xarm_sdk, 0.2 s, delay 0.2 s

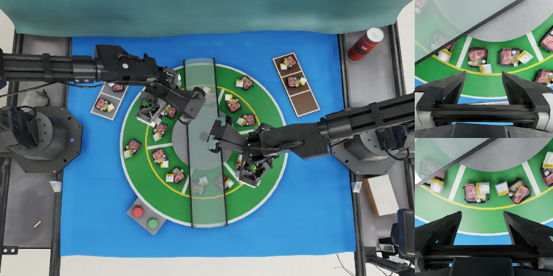R -70 -128 94, 0 -3 -100, 92 -40 2, 61. L 78 117 97, -1 0 -100, -90 44 1, 53. Camera -174 -7 795, 23 0 -97, 0 -100 0
right.set_servo_cartesian([-69.9, -128.2, 94.1, 179.1, 1.4, 66.6])
right.set_gripper_position(768)
left.set_servo_cartesian([78.3, 117.2, 97.2, 179.3, -0.1, -115.8])
left.set_gripper_position(671)

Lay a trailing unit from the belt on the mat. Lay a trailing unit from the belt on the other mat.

right.set_servo_cartesian([-71.5, -115.8, 50.7, 179.3, 1.1, 70.3])
right.set_gripper_position(771)
left.set_servo_cartesian([78.1, 109.9, 50.3, 179.6, -0.1, -111.2])
left.set_gripper_position(688)
